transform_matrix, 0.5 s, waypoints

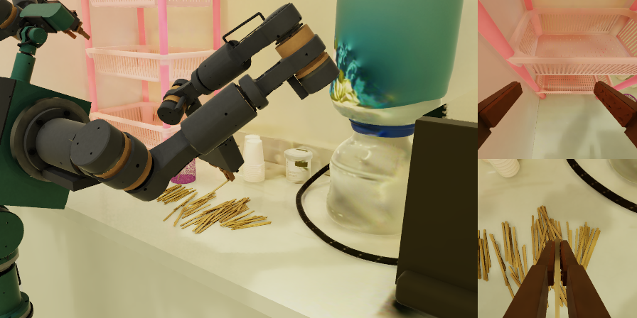R 388 -316 115, 52 -3 -85, -14 -99 -5, 4. L 452 397 441, 78 1 -62, 1 -100 0, 72. Camera -438 -1005 507, 74 59 -31, 62 -78 0
right matrix: 0.842 -0.138 0.521 0.388 -0.143 -0.989 -0.031 -0.316 0.520 -0.048 -0.853 0.115; gripper: 0.004
left matrix: 0.621 0.008 0.784 0.452 0.004 -1.000 0.007 0.397 0.784 -0.001 -0.621 0.441; gripper: 0.072

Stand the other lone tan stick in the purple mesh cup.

right matrix: 0.601 0.232 0.765 0.473 0.119 -0.972 0.202 -0.153 0.790 -0.030 -0.612 0.185; gripper: 0.001
